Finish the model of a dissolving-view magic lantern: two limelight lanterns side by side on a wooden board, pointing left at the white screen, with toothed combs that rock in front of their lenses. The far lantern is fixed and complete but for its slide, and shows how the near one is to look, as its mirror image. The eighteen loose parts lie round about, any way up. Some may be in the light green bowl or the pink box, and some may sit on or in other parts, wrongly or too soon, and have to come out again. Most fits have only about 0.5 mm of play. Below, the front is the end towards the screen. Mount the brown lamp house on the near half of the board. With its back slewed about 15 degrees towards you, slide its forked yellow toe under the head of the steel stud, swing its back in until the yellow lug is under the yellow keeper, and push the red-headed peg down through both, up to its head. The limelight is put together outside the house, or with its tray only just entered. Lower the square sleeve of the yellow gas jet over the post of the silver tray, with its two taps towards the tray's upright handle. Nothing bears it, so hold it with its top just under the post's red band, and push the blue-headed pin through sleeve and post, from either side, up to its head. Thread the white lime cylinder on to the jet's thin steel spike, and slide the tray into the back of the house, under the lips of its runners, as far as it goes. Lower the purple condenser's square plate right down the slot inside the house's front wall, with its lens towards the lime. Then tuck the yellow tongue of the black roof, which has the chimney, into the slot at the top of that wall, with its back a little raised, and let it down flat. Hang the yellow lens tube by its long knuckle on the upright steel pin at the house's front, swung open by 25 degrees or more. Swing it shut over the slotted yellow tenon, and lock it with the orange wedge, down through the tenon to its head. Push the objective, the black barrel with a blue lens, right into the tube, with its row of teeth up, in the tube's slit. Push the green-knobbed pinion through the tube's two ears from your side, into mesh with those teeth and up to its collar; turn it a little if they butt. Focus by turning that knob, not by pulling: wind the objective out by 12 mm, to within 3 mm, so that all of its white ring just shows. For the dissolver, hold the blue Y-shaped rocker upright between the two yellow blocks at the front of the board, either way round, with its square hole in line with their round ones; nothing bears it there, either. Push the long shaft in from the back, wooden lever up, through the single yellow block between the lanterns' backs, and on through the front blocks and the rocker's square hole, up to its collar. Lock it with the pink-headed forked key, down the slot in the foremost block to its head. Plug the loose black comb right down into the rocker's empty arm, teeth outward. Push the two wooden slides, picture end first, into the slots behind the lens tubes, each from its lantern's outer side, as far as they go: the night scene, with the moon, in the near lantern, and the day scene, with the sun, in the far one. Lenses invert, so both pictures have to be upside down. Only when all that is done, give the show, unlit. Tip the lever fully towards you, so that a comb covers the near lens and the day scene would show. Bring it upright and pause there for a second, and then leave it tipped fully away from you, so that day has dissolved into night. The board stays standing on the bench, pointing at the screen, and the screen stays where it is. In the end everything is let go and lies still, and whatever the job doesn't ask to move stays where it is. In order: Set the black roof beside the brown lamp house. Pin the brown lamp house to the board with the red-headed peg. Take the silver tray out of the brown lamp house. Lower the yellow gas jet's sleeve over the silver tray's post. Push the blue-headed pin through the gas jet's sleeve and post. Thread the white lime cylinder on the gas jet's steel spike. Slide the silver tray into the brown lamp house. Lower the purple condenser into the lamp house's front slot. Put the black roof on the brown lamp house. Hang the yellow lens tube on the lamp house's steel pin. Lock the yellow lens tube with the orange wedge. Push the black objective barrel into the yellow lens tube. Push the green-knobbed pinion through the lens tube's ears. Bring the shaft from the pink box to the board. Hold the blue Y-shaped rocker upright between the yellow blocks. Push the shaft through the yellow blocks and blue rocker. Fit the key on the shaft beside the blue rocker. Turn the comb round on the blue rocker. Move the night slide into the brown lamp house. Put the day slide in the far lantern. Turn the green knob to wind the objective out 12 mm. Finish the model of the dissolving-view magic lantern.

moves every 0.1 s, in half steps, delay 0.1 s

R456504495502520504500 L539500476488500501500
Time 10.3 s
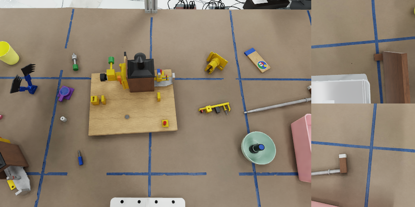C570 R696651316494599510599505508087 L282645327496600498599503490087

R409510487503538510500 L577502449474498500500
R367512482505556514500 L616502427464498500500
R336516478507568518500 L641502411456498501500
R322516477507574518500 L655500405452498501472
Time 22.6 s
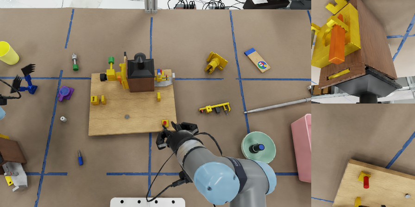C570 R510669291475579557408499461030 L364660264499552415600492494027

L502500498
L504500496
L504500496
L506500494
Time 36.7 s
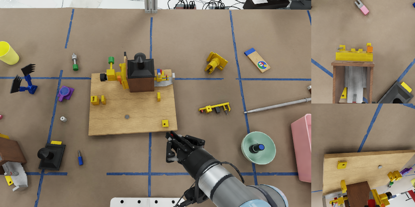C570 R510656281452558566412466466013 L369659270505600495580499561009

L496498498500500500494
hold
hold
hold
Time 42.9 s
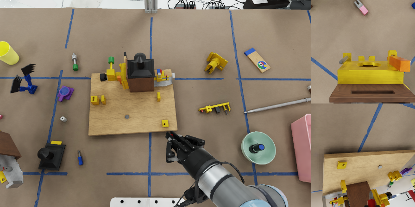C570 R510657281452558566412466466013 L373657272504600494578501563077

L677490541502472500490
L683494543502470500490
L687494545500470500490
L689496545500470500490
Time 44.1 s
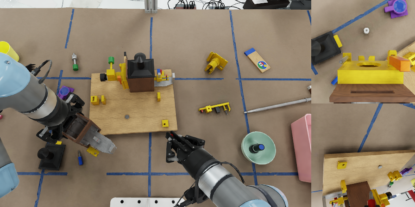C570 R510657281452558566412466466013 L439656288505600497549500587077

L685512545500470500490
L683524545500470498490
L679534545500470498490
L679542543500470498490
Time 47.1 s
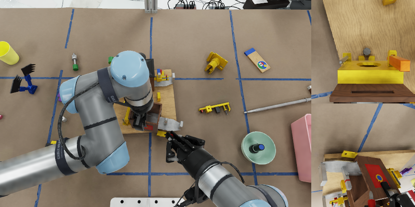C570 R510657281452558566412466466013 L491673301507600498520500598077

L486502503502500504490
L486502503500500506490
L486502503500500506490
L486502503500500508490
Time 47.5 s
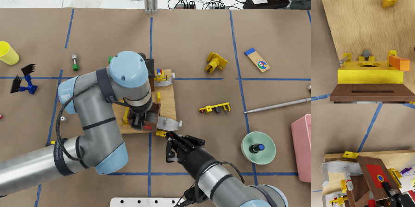C570 R510657281452558566412466466013 L490673301506600499521500598077

L490500503500500506490
L490500503
L490500503502500506490
L490500503
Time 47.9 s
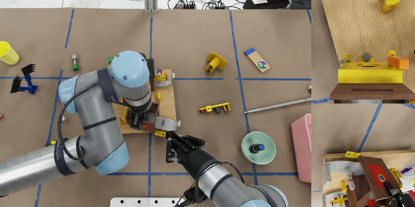C570 R510657281452558566412466466013 L488674302503600499521500598077

L490500503502500506490
L492500500
L494500502
L496500502
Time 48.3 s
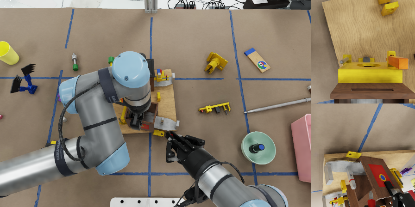C570 R510657281452558566412466466013 L487674302501600500520500598077

hold
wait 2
L498500504500494502490
L498500506500488502490
L500500506500486502490
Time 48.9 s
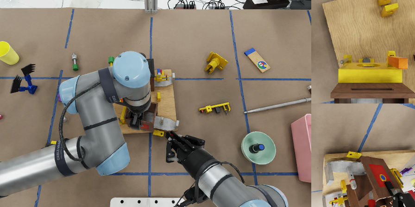C570 R510657281452558566412466466013 L487674302501600500520500598077

L500500508500484502490
L500500508500484502490
L501500510500484502490
L499500510500484502490
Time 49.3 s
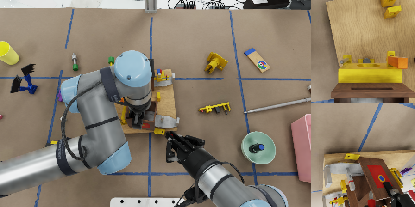C570 R510657281452558566412466466013 L487674303500600500515500599077

L499500510500484502490
L498500508500486502490
L498500508500486502490
L498500508500486502490
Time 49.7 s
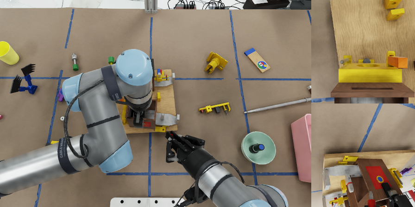C570 R510657281452558566412466466013 L487674304499600500508500600077

L498500508500488502490
L498500508500486502490
L498500508500486502490
L498500508500488500490
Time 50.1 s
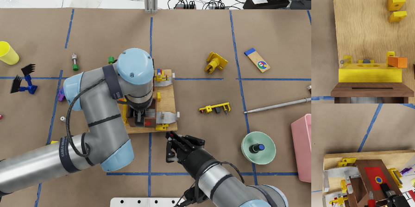C570 R510657281452558566412466466013 L487674304498600501503500600077

L498500508500486500490
L498500508500486500490
L500500506500488500490
L500500506500492500490
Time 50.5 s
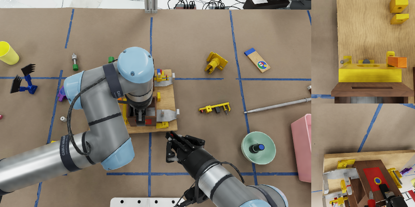C570 R510657281452558566412466466013 L487674305498600501498499600077

hold
hold
hold
hold
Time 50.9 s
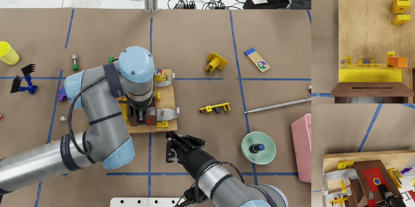C570 R510657281452558566412466466013 L487674306498600501495499600077

L498500502498498502490
hold
hold
hold
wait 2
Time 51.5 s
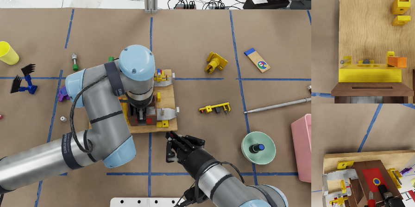C570 R510657281452558566412466466013 L487674306497600500494500600077

hold
hold
L500500500500500502514
L500500500500500502511
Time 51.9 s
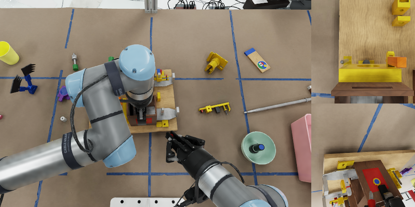C570 R510657281452558566412466466013 L487674306497600500494500600077

L500500500500500502511
L500500500500500500511
L500500500500500500509
hold
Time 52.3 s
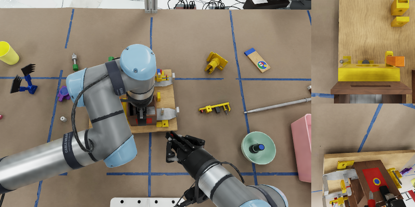C570 R510657281452558566412466466013 L487673306496600500494500600088

hold
R497532524497496482490 L500478498
R495566546496494466490 L500456498
R494596570493492450490 L502432498
R493616585490490440490 L506416500
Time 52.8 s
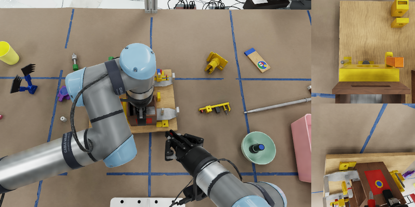C570 R509658282453560565412468466013 L487673306496600500494500600088

R493622589488490441490 L529412508500500496500
R493622589486488441490 L551414519502500494500
R496606574489492455490 L586418533501500490460
R498590560492494468490 L613424543501502488460
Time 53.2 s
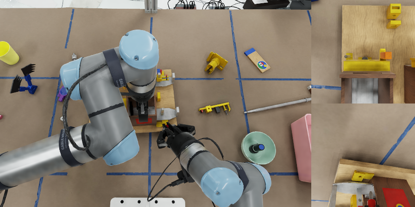C570 R508672292466572561408489463013 L488663307496600500494500600088

R501562542495496482490 L631428552501502486460
R502540526497498490490 L644430557501502484490
R501522514 L629440552501502486467
R500510508 L611450543501500488482
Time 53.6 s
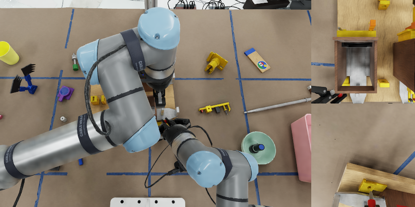C570 R508682299475578558408499460013 L502654312501600500494500600058

R500504504 L576464529500500492493
L547476519500500494493
L525486511
L512492505
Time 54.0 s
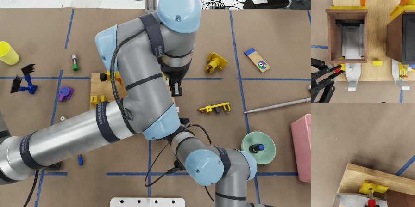C570 R508683300475578557408500460013 L514649317506600501495500600040

L506496504
L504498502
hold
hold
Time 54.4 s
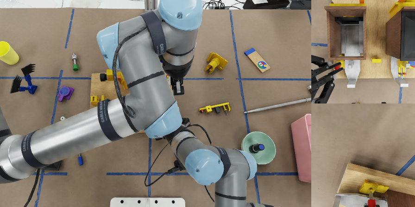C570 R508683300475578557408500460013 L516648318507600500495500600040

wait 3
R500502500
R500504500
R498506500498500500490
R498508500
R498510500
R498508500
R500508500
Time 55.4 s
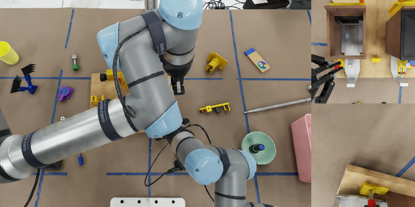C570 R508684300475578557408500460013 L516648318507600500495500600040

R500508500
R500508500
R500510500
R500510500
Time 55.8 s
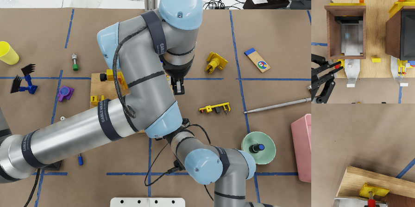C570 R508685300475579557408500460013 L516648318507600500495500600040

R500510500
R498508500
R500506500
R500504500
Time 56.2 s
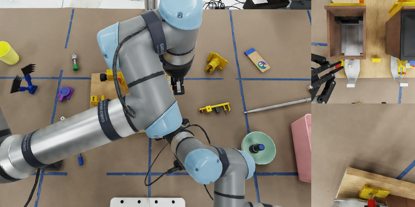C570 R508686300475578557408500460013 L516648318507600500495500600040

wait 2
R500506500
R500506500
R500508500
R500508500
R500508500
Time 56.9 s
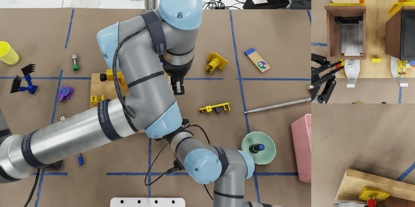C570 R508687300475579557408500460013 L516648318507600500495500600040

R500508500
R500508500
R500508500
R500508500
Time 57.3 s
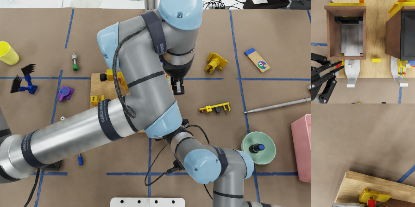C570 R508688300475579557408500460013 L516648318507600500495500600040

R500508500
R500508500
R500506500
R500504500
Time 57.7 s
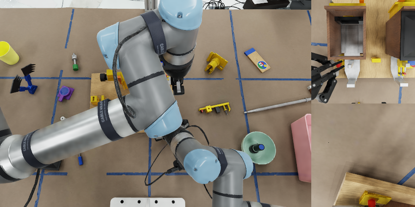C570 R508688300475579557408500460013 L516648318507600500495500600040

hold
R502504498
R502504498
R502504498
R502504498
R502504498
R502504498
R502504498
R502504498
R502504498
R502504498
R502504498
R502504498498500498514
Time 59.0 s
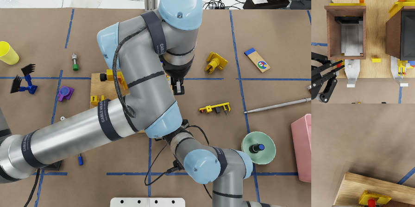C570 R508688300475578557408500460013 L516648318507600500495500600040

R502504498498500498512
R502504498498500498512
R502504498498500498512
R502500500500500500508
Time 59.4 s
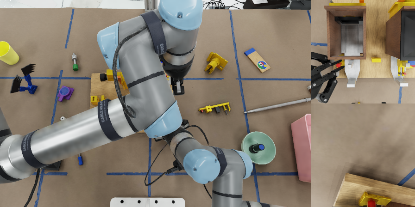C570 R508689300475579556408500460017 L516648318507600500495500600040

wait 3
R505478488
R512460473
R520446463502496496500
R525440454504490492500
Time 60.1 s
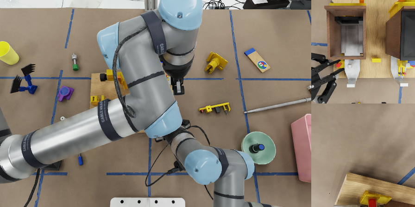C570 R509687299475579557408500460025 L516648318507600500495500600040

R542456465511468475500
R555472479518448459500
R568490490525430444500
R576502497528418436500
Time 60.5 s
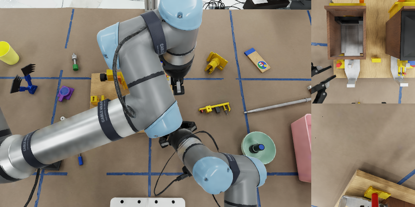C570 R513682295476579557414509451025 L516648318507600500495500600040

R580508503530410430500
R580510505532408428500
R583510507532406426500
R583510509532406426500
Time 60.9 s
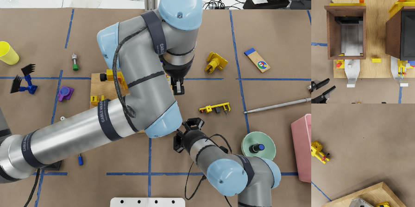C570 R523682295477578558443538427025 L516648318507600500495500600040

R583512509531406424500
R583512509529406424500
R585512509529406424500 L519540485499500512500
R585512509529406422500 L538582470499500522500
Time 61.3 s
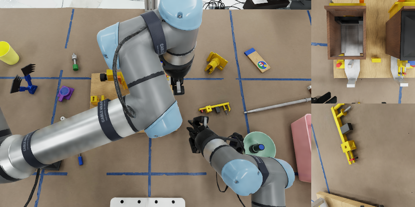C570 R533684296479577560490559420025 L516648318507600500495500600040

R585512509529406422500 L555618457498500534500
R585512509529406422500 L569642448498500540500
R583512509529408422500 L565636448498500538500
R581512509527410424500 L559624452500500534500
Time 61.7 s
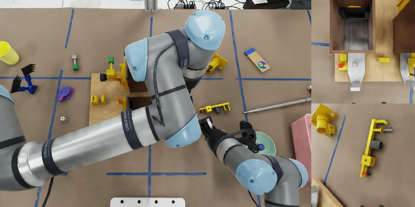C570 R543686297480577561540563434025 L521661313495600500494500600040

R583512509527408422500 L542586465499500524500
R585512509527408420500 L527554476501500516500
R587514509527406418500 L515528487500500508500
R589516509527408418500 L508512494
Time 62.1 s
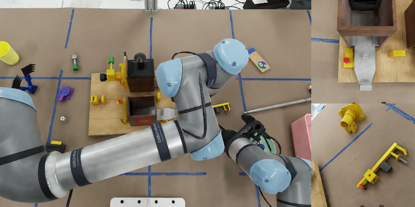C570 R551687298481576562575553459025 L527672309484599499494500600040

R583514507525414422500 L504504498
R577514507524422428500
R562512506518434441500
R552510505517444451500
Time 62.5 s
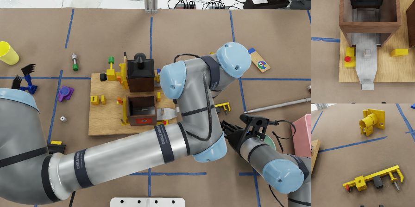C570 R562688299482575564597523501025 L527674308482598499494500600040

R536508504510462465500
R524506503507476478500
R514504501503488488500
R508502502502494494500
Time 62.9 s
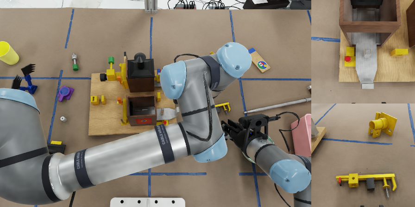C570 R567689299482574565598507519025 L528674308482598499494500600040

R506502502
R504502502
hold
hold
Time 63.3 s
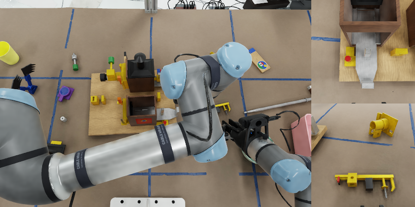C570 R568689299483574565598504521025 L528674308482598500495499600040

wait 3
L480522499
L460542498
L456554499
L456560497
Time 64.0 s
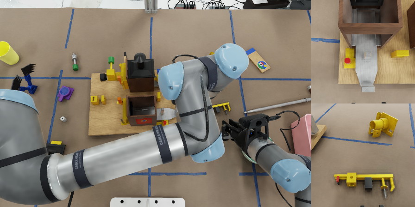C570 R568689300483574565598504522025 L527675308482598499494500600040

L466558498
L476554495
L484550497
L488550497
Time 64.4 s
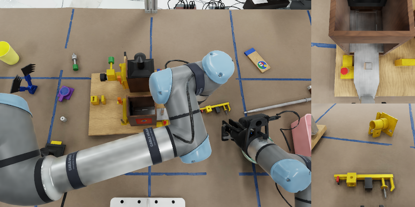C570 R568689300483574565598504521025 L521682308483598499494500600040

L492540496
L494532496
L496524496
L498518498
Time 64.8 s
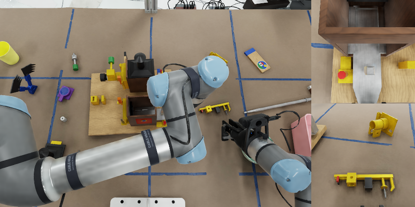C570 R568689300483574565598504521025 L520687308483598500494500600040

L498514498
L500510498
L500506498500500500460
L500506496500500500460
